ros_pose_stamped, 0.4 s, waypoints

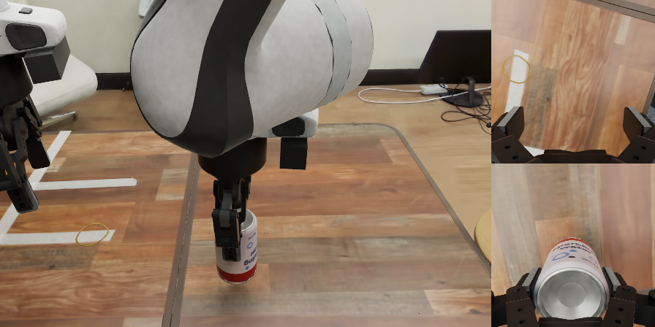R 341 33 105, -1 1 -100, -99 12 1, 50. L 358 266 178, -1 -7 -100, -97 -23 3, 84. Camera -35 18 465, 83 0 -56, -1 -100 -2
right_pose: {position: {x: 0.3415, y: 0.0328, z: 0.1052}, orientation: {x: 0.664, y: -0.748, z: -0.006, w: 0.001}}
right_gripper: {position: 0.0502}
left_pose: {position: {x: 0.3582, y: 0.2661, z: 0.1781}, orientation: {x: 0.786, y: -0.618, z: 0.016, w: 0.032}}
left_gripper: {position: 0.0845}

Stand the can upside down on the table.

right_pose: {position: {x: 0.3428, y: 0.0308, z: 0.0834}, orientation: {x: 0.665, y: -0.747, z: 0.000, w: 0.001}}
right_gripper: {position: 0.0102}
left_pose: {position: {x: 0.3557, y: 0.2716, z: 0.1750}, orientation: {x: 0.789, y: -0.614, z: -0.002, w: 0.000}}
left_gripper: {position: 0.0850}
